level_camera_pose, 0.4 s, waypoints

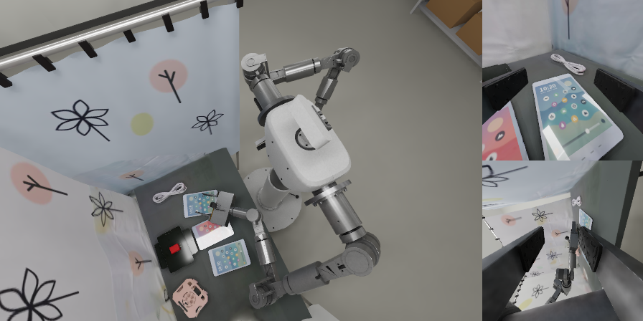R 93 1090 479, -86 14 -49, 21 97 -10, 45. L -210 1205 192, -92 30 26, 27 0 96, 94. Camera 1302, 0 94 34, 100 0 0
R523773370414514451521597490045 L447801298408530526527500596094

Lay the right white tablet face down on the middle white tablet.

L447802299410530531532500595094
